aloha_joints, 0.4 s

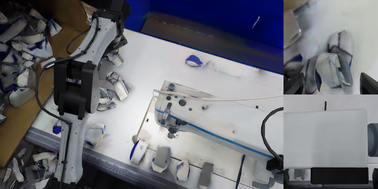R joints -13 77 98 -85 -6 -12, 273 -275 309, 47 0 -89, 1 -100 0, 98. L joints 7 138 124 -61 -17 -50, 518 345 65, 20 33 -92, 86 -51 0, 66. Camera 46 27 812, 40 15 -90, 36 -93 0
[0.122, 2.416, 2.165, -1.069, -0.303, -0.868, 0.67, -0.234, 1.339, 1.718, -1.475, -0.112, -0.213, 1.00]

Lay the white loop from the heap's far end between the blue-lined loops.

[0.134, 2.470, 2.136, -0.992, -0.296, -0.841, 0.66, -0.234, 1.339, 1.718, -1.475, -0.112, -0.213, 1.00]
